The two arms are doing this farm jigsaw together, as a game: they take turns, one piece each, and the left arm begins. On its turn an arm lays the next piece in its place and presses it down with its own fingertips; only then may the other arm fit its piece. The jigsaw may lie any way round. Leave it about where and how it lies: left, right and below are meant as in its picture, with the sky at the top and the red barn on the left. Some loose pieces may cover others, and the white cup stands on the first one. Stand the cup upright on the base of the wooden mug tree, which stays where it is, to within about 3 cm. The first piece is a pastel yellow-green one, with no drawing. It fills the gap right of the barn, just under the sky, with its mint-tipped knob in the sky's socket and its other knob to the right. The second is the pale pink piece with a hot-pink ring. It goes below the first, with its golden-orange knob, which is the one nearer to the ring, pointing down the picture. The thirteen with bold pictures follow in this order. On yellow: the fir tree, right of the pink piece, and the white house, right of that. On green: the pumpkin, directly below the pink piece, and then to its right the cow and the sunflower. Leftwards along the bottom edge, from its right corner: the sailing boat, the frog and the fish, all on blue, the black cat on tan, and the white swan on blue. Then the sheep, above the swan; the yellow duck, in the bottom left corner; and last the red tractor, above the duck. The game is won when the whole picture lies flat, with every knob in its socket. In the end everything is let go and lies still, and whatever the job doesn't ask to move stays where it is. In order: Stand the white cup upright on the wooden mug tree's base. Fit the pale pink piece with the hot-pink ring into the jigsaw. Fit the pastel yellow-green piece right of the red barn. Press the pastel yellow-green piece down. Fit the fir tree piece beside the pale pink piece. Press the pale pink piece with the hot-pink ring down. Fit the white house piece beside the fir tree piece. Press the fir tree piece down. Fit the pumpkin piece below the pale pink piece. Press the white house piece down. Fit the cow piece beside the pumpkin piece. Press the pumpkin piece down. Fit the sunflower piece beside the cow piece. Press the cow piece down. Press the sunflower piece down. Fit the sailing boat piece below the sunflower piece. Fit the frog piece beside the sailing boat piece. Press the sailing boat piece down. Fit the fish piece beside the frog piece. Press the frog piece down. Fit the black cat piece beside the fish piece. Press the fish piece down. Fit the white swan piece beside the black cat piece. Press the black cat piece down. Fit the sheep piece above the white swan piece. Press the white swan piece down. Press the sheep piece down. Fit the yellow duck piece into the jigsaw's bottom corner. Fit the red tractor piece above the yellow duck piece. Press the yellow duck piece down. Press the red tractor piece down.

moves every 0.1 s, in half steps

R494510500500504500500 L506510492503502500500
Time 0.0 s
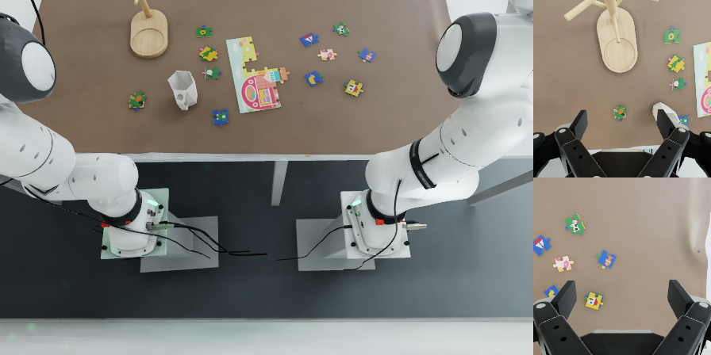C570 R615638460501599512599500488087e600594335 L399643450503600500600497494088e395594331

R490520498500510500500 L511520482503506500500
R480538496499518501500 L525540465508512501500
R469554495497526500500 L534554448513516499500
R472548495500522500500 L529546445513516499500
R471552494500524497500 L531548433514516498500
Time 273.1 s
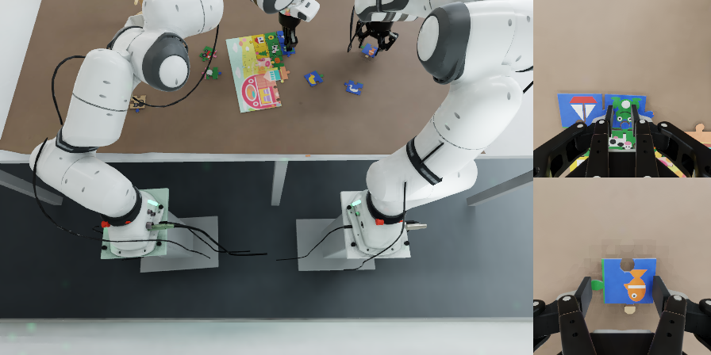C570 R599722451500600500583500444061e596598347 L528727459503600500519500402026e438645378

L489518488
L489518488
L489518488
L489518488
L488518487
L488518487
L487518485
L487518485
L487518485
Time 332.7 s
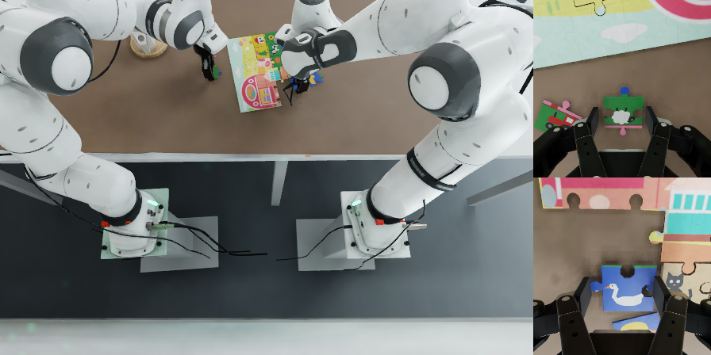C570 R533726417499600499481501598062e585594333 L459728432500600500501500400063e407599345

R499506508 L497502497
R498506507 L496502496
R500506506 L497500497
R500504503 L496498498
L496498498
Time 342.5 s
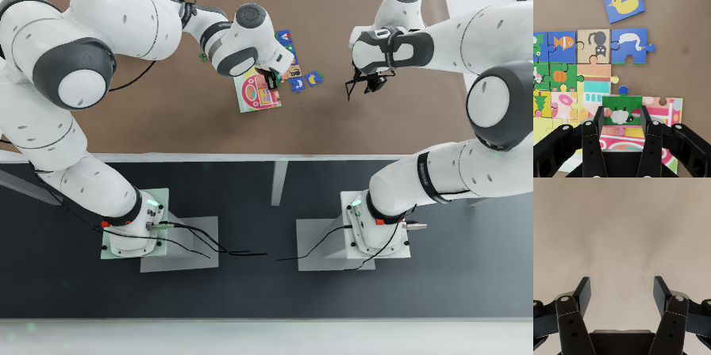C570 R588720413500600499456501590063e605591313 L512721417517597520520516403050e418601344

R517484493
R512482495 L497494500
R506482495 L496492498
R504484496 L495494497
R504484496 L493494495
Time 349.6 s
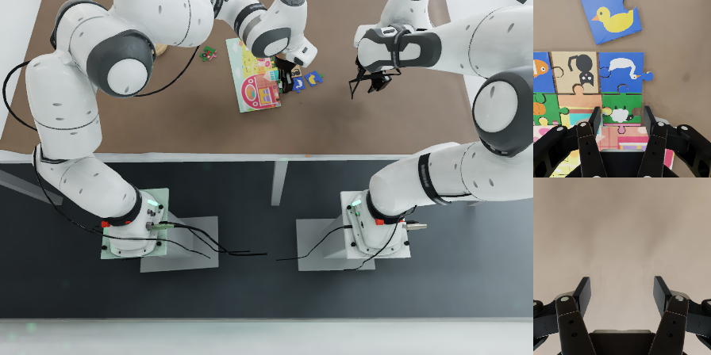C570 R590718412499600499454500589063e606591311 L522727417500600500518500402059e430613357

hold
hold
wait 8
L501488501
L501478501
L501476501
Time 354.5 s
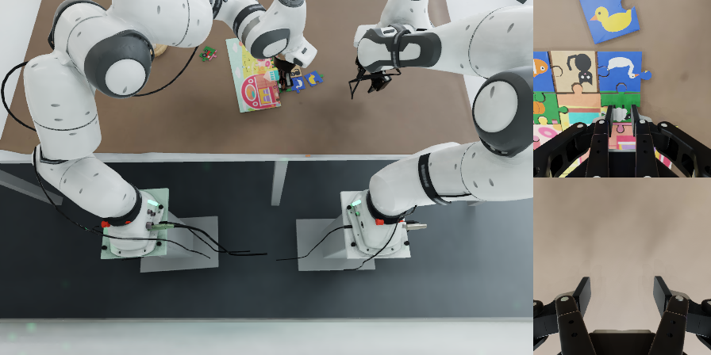C570 R590718412499600499454500589063e606591311 L522727417501600500517500402026e429613357

R488500505 L490454516499492501500
R474500510 L473452524500486503500
R454502517 L450460537497476503515
R435504523 L432468547497468503514
R435506523 L432476541496468504514
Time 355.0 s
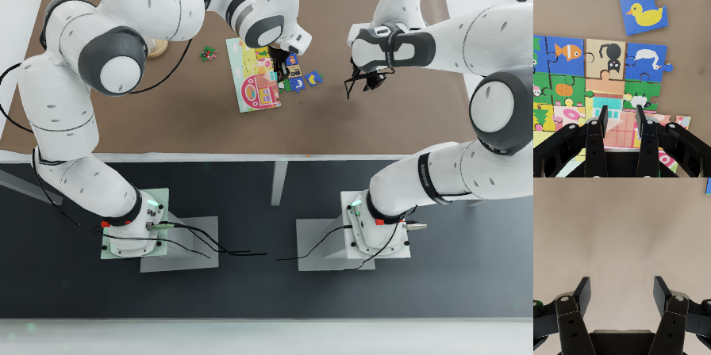C570 R585718413501600500454500589063e605591313 L516722425501600502527501404040e427611356

R423508528 L425484539496466504500
R416508532 L424486535496464504500
R407508537 L420486539497460503500
R403510538 L417484542497460503515
R403512538 L416482544499460501515
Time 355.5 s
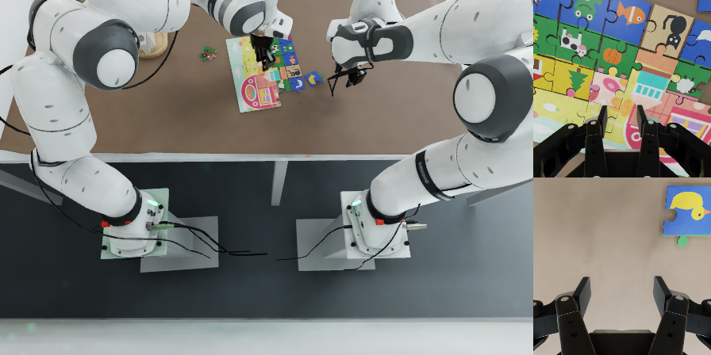C570 R570718418501600500454501589063e600591320 L502721436500600501547501412048e422610358

R406514538 L418484543497460500514
R414516536 L421484543497458500516
R421516535 L422486545497458500514
R427516532 L424486543497460500514
R437520529 L425486545497460500500
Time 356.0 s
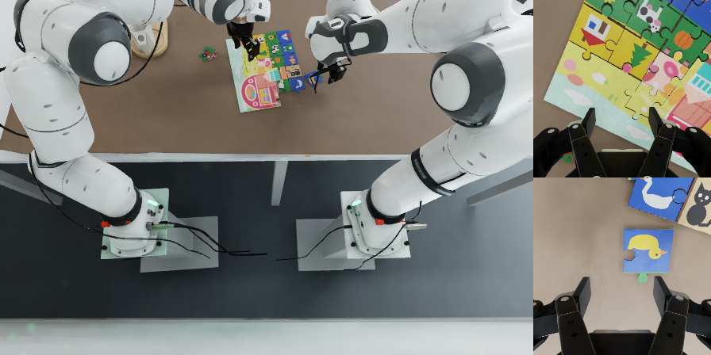C570 R556720423502600499453502589063e593592328 L487721447500600501566501425070e418609359

R445526525 L425486545497460500500
R453528520 L431486542497462500500
R466528516 L436486543499462499500
R477526513 L445484538499466499500
R482522510 L455484534499470499500
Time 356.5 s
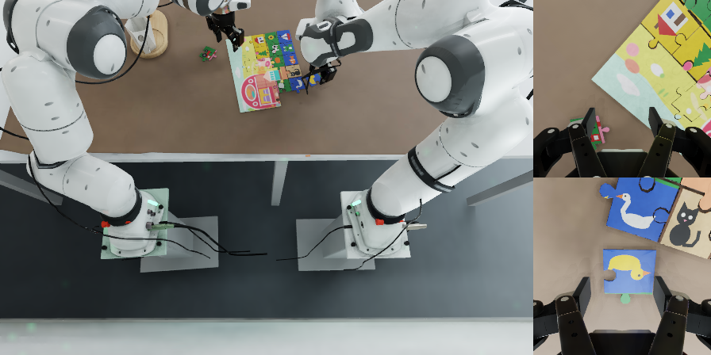C570 R551725425502600499453502588063e589594333 L472721456499600500581501441070e415609361

R485514508502502506500 L466482530499474499500
R487508506502502506500 L476484527499478499500
R486504505502502506500 L483484523499480499500
R487502503502502506500 L489486518497484500500
R487502503502502506500 L495488512497488500500
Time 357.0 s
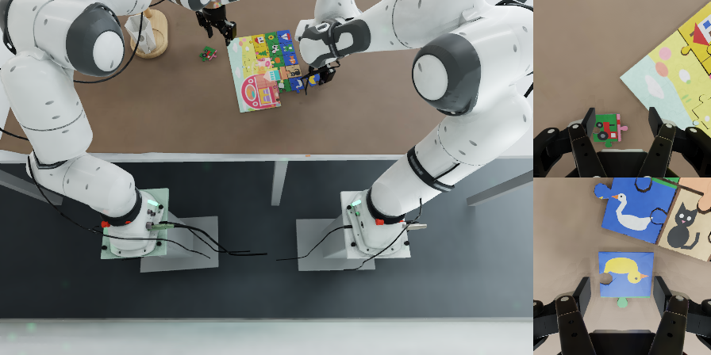C570 R550726426501600499454501589063e588594335 L466720460500600501587501450070e414609361

R490504501 L496490511497488500500
R494506500 L496490511497488500500
R499506499 L495490512497488500500
R501504499 L499492511497490500500
R503504497 L502492509496492498500
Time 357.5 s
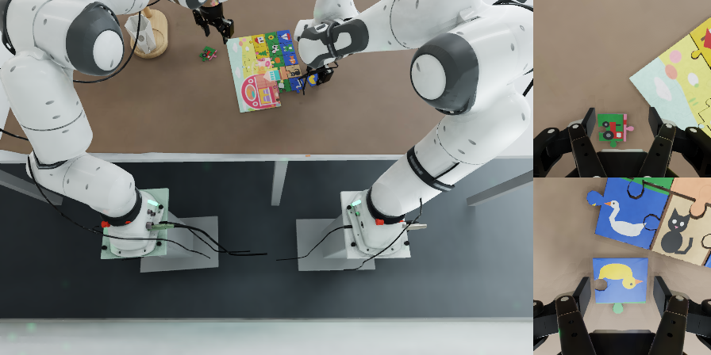C570 R549727426500600500455500589063e588594335 L464720462499600502588501453070e413609362

R503502497 L508492506496494498500
R503502497 L510492505496496498500
R503504497 L510492505
R504504499 L510494505
R503502500 L508494503
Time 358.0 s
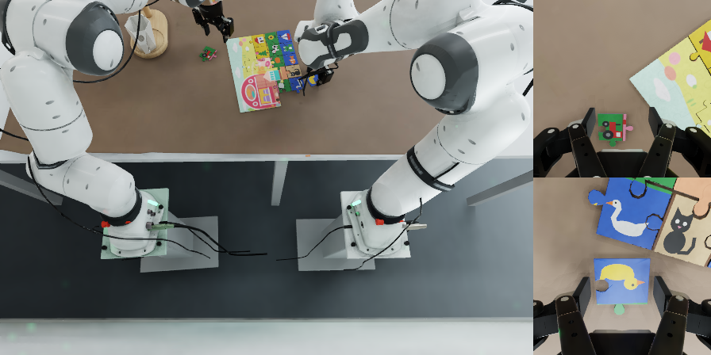C570 R549727426499600500455500589063e588594335 L464719462500600501589500454070e413609362

R503502500 L505498503
R500502500 L505502503
L504506502
L503506500
L501504499
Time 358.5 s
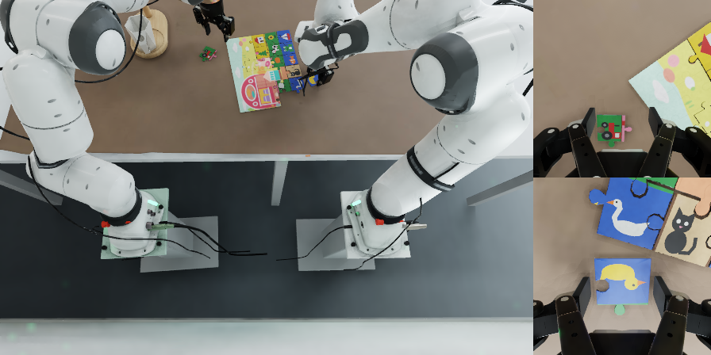C570 R549727426499600500454500589063e588594335 L464719463500600499589500455070e413610363

hold
hold
L499496499
L499496499
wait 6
R500500500500500500479 L489498488
R500500500500500500479 L479498476
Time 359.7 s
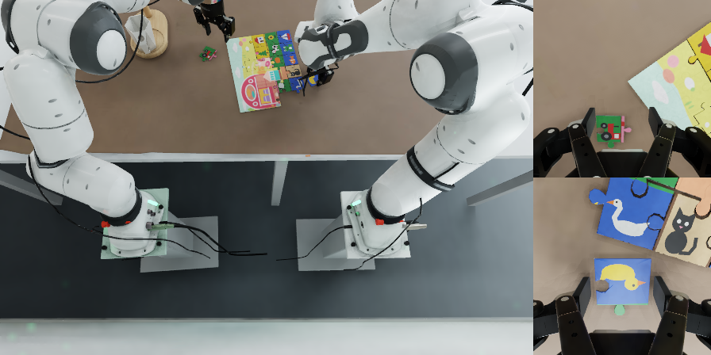C570 R549728426499600500454500589057e588595335 L464720463500600500589500455070e414610363

R500500500500500500480 L462502457501502501500
R500500500500500500492 L446506436500504500500
R500500500500500500492 L446522436501506499500
R500500500500500500492 L453534443503506497500
R500496500 L467540460503506497500
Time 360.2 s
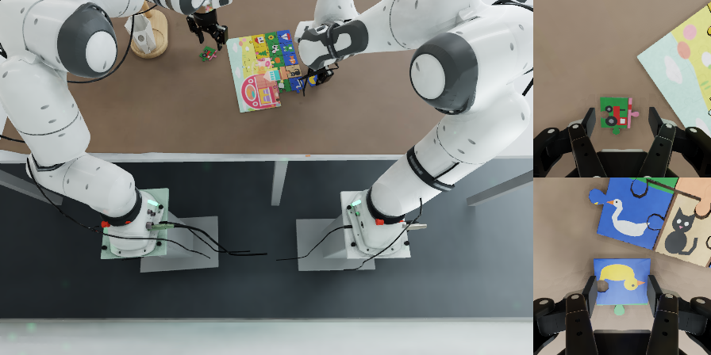C570 R549728426499600500454500589051e588595335 L458723455499600498590500455070e411607359

R500492500 L479540473503506497500
R500482500 L488528487503506497500
R500472500 L493516493503506497500
R500464500499504499490 L495508497503506497500
R500456497499510499490 L494506500503506497500
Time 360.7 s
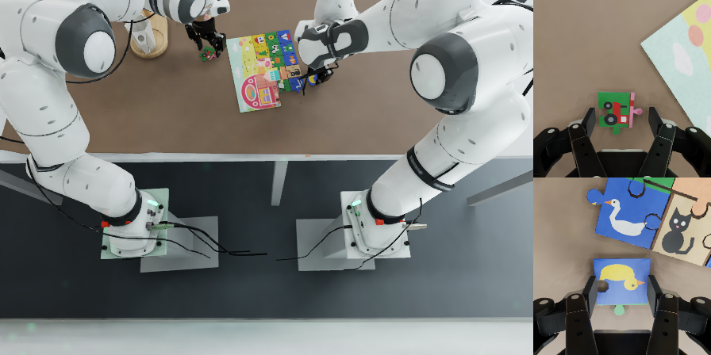C570 R549727426499600500454499589051e588594335 L456727453499600498589500455070e411606358

R499456493499522499490 L496506501503506497500
R498458489500534497490 L496508498503504497500
R498464486499544496490 L497506497
R498470483499550493490 L499504496
R498472483501554492490 L502500496
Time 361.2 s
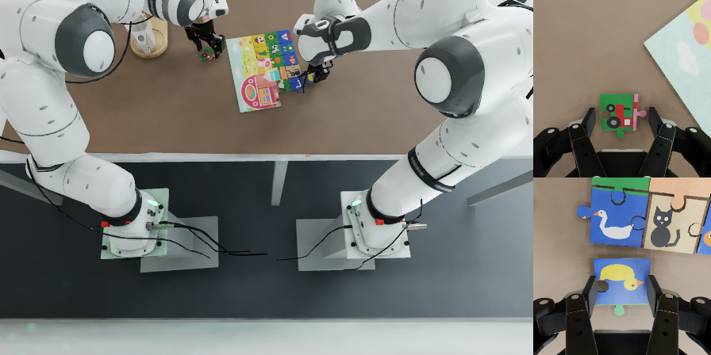C570 R548723425499600500475500597051e589594333 L455728453499600500589500454070e411606358

R500474484499556490490 L503500497
R500474484499556490490 L503500497
R501474486499556490490 L503500497
R502476487501556489490 L503500497
R504476486501556489490 L503500497
